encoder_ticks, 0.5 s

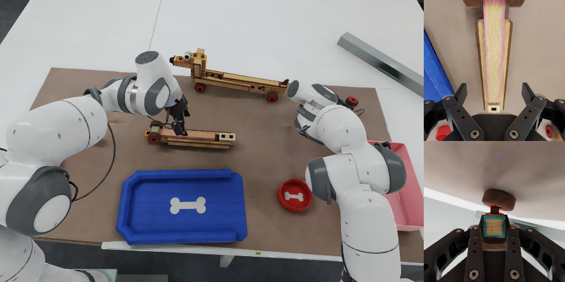R joints 17 51 -23 -79 -54 124 -82, 768 -571 46, 18 -86 -49, 90 34 -26, 32. L joints -15 14 -12 -108 -14 127 -106, 570 114 119, 0 -27 -96, 100 0 0, 87. Camera 0 -1 975, 51 1 -86, 6 -100 2
2240,2625,1785,1145,1438,3457,1117,32,1874,2207,1909,816,1889,3497,840,87

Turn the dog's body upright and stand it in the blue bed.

2227,2645,1787,1173,1444,3458,1110,0,1874,2207,1909,816,1889,3497,840,88
